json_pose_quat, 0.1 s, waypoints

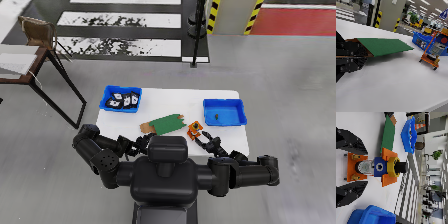R 379 -221 88, 75 57 -34, 61 -80 0, 62. L 389 109 36, 68 -60 -42, -56 -5 -83, 3. Camera -150 -28 1323, 50 3 -86, 5 -100 -1
{"right": {"position": [0.379, -0.221, 0.088], "rotation": [0.184, -0.775, -0.261, -0.546], "gripper": 0.062}, "left": {"position": [0.389, 0.109, 0.036], "rotation": [0.117, -0.500, 0.679, -0.524], "gripper": 0.003}}

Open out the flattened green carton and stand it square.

{"right": {"position": [0.370, -0.226, 0.091], "rotation": [0.184, -0.774, -0.262, -0.546]}, "left": {"position": [0.390, 0.108, 0.037], "rotation": [0.110, -0.504, 0.680, -0.522], "gripper": 0.000}}
